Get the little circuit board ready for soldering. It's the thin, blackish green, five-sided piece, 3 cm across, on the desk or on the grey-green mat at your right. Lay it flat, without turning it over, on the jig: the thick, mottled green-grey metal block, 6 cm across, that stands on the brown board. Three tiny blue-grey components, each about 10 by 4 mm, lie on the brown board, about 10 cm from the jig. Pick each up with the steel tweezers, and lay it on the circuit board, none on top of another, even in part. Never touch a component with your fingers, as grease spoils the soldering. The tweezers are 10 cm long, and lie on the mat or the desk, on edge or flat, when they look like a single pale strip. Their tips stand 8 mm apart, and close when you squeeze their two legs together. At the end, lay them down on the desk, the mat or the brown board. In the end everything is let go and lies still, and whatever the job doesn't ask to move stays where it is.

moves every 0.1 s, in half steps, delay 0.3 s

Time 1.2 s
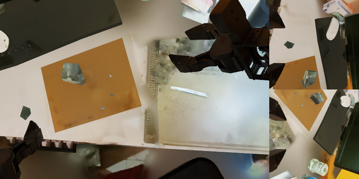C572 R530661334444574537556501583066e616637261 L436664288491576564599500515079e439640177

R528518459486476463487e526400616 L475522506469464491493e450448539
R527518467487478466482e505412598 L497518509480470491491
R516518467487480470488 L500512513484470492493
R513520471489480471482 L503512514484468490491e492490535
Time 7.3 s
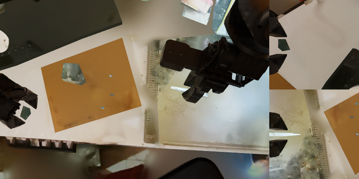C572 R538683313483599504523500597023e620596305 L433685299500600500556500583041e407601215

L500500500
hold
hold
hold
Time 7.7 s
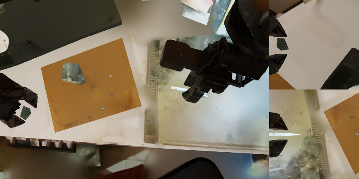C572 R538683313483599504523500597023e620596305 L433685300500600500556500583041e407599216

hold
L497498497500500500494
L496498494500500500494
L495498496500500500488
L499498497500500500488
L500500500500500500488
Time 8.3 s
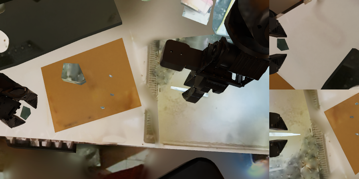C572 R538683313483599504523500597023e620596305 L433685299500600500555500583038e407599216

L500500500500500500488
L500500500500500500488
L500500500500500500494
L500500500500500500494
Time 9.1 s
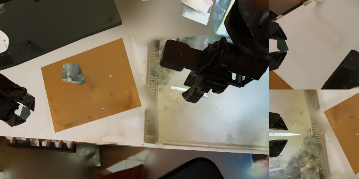C572 R538683313483599504523500597023e620596305 L433684299500600499555501583028e407598216

L538448535502526501500
L532474530502536501500e511472540
L527492527500536500500e514474543
L525494530499536502500
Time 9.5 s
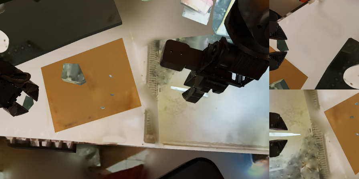C572 R538683313483599504523500597023e620596305 L439672304500600500561500579028e408595221

L529498532500538500500
L531498532502538501500
L527498531501536503500
L532498530500538500500
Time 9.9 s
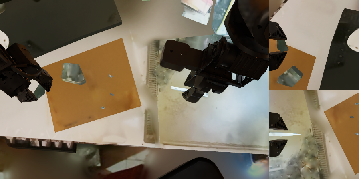C572 R538683313483599504523500597023e620596305 L446670309501600500581500559028e411592230

L529500532500538500500
L526500533499536502500e546478557
L527498531499534502500e549478554
L520496526501530503500
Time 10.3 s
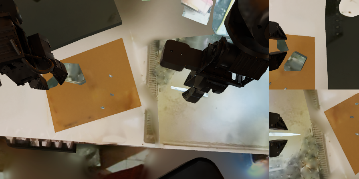C572 R538683313483599504523500597023e620596305 L454670316501600500594499534028e418590240

L514498520500522500500
L510504514500514500500
L506510513502508501500
L508512507500506500500
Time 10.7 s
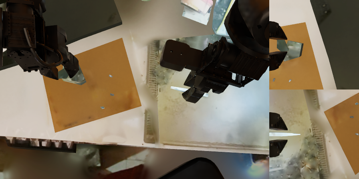C572 R538683313483599504523500597023e620596305 L460670321500600500599500510028e427587250

L509512503500506500500
L507512505500508500500
L507512505500508500500
L506508506
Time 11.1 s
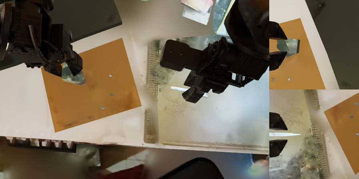C572 R538683313483599504523500597023e620596305 L461672323500600500600500503028e432587254

L505504504
hold
hold
hold
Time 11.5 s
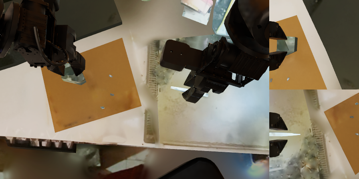C572 R538683313483599504523500597023e620596305 L462674324500600500600500499028e434588255

L503506499500502500500
L503512499
L503512497
L503510499498502499500
L502510501
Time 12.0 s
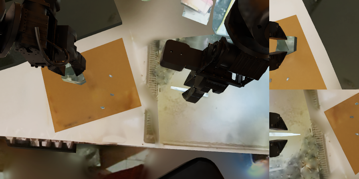C572 R538683313483599504523500597023e620596305 L462675324500600500600500499028e435588255

L502508501
L501508498
L502506501e498492499
L502506501e497490501
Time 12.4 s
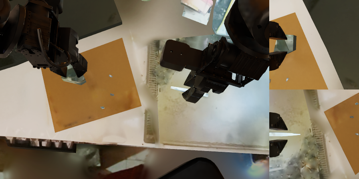C572 R538683313483599504523500597023e620596305 L463677324500600500600500498028e436589256

L500500500500500500500
hold
hold
hold
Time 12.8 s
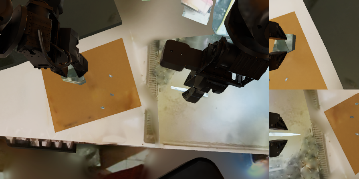C572 R538683313483599504523500597023e620596305 L463678324501600500600499498028e436588256

hold
R501500498
R499500496
R499500496499500502494
R499500497499500502494
R502502501500500500492
R499500502500500500495
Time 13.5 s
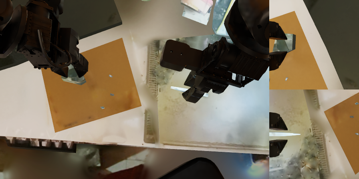C572 R538683313483598504523500597023e620596305 L463678324501600500600499498028e436588256

hold
hold
hold
hold
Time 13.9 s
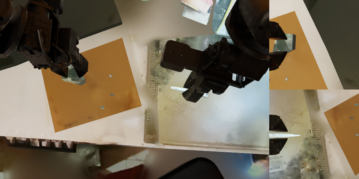C572 R538683313483598504523501597016e620596305 L463678324501600500600499498028e436588256

R500500500500500500495 L500500500500500500514
R500500500500500500495 L500500500500500500513
R500500500500500500492 L500500500500500500510
R500500500500500500493
R500500500500500500495
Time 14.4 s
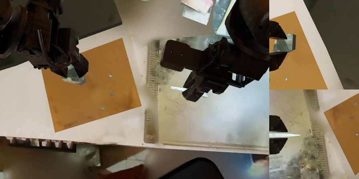C572 R538683313483598504523500597013e620596305 L463678324501600500600499498033e436588256

R500500500500500500495
R500500500500500500495
R500482500500500500504 L503482499
R500462500 L503466497
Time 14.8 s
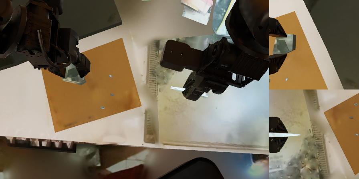C572 R538683313483598504523500597009e620595305 L463678324501600500600499498040e435588256

R489442502501502504500 L504454489508498496500
R480434503500504506500 L506452479516496491500
R457444506494512517500 L510462465523494483500
R440456506491520526500 L521468461527492478500
R464478504494514517500 L517486470515496486500
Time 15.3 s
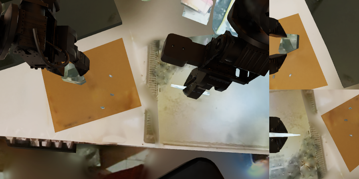C572 R537675312482598503524502597009e620593306 L463671322502600503600498500040e430586252

R465482496493512514500 L516484472515496486496
R444476497489518524500 L516476467526492482500
R458482498491514518500 L508484471517494487500
R462482499492514516500 L518484468515496486500
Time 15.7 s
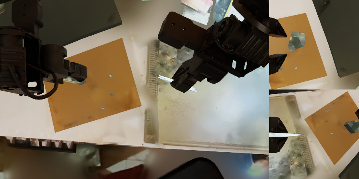C572 R527667314468595501533510594009e622591305 L465666316513597519599486504040e414589235

R444474497489518524500 L515476469524492481500
R461482497492512516500 L508486471515494486500
R462484495490514516500 L513486469517494487494
R442474496487520523500 L513476469526492482494
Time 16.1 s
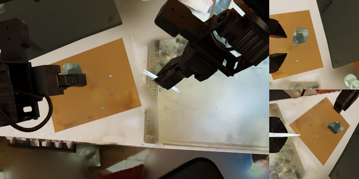C572 R517663314454589500542522588009e623592304 L467662311522591535596474507037e407592219

R460482494492512516500 L510488467515494486490
R458482491491512518500 L513486469515494486492
R440474495489518526500 L514476467523492483495
R460484494490512516500 L510488467515494488500
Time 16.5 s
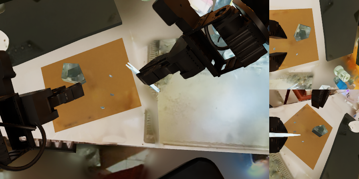C572 R507658314442582501548533581009e624593303 L468658306529582549593463508031e402594202

R460484494490512516500 L511488468515494486500
R442474501489518524500 L512478466524492481500
R458484493492512516500 L510494465514494486500
R460486492492512516500 L515498471511494487500
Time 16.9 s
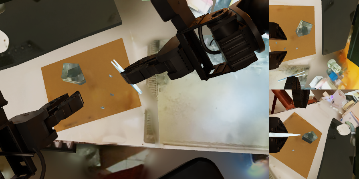C572 R497654314432573502550545574009e624596302 L470654301533571562588453506025e402593188

R452478498491516520500 L511490481518492485500
R458484493491512518500 L513498477514494486500
R468500495494506511500 L515512495507498492500
R474512497496504505500 L517518512
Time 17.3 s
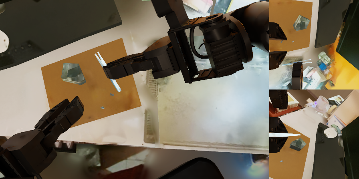C572 R487649315422563506551556565009e622601301 L471650296536558573583444503025e403591178

R477516500 L515516518
R482516498497502501500 L510512514501498498500
R485514499 L509512512
R487512500 L507514509
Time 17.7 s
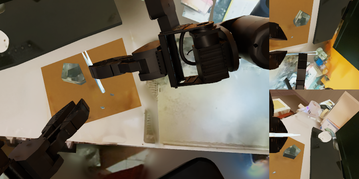C572 R480649315418557508550562561009e618606301 L474651296538552577580440501025e403593177

R487510500499502502500 L507510511
R489510500 L507510511
R489512496497502501500 L507508511501500498500
R492508497 L502508505
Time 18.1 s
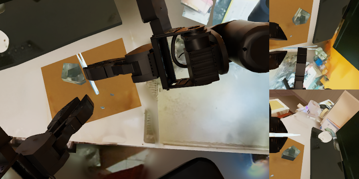C572 R477651315418556509550563560009e616609301 L476653299538551577579439502025e403597180

R499506497 L502506501
hold
hold
hold
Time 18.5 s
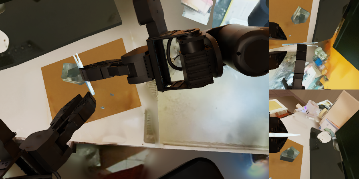C572 R475652315417555509549564559009e614611301 L477654300538551577579438501025e404598182

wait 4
L501508509
L503512514
L503514514
L504512512501498498500
L504510512
L505510510
